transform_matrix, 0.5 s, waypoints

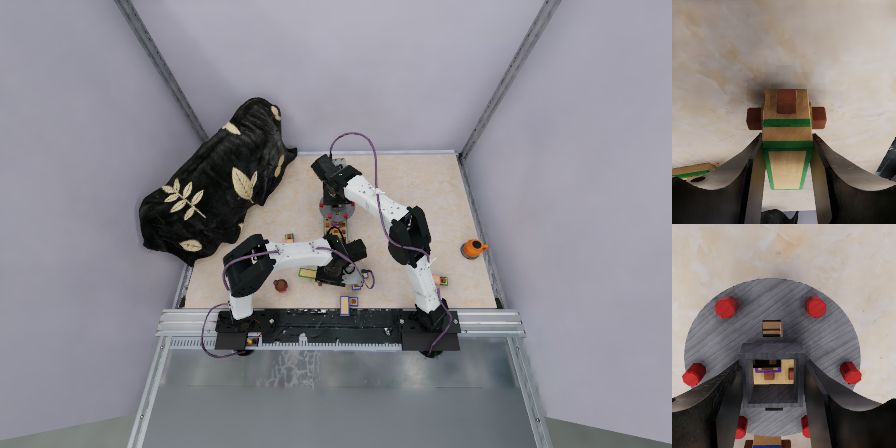R 406 -3 138, 51 3 -86, 4 -100 0, 44. L 151 52 42, 0 8 -100, -99 17 1, 31. Camera -150 -21 979, 48 2 -88, 1 -100 -2
right matrix: 0.857 0.044 0.514 0.406 0.036 -0.999 0.025 -0.003 0.515 -0.003 -0.857 0.138; gripper: 0.044
left matrix: -0.172 -0.985 0.004 0.151 -0.982 0.171 0.078 0.052 -0.078 0.010 -0.997 0.042; gripper: 0.031

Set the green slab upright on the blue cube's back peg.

right matrix: 0.847 0.063 0.529 0.409 0.042 -0.998 0.050 0.007 0.531 -0.020 -0.847 0.139; gripper: 0.000
left matrix: -0.171 -0.985 0.003 0.149 -0.981 0.171 0.092 0.054 -0.091 0.013 -0.996 0.044; gripper: 0.021
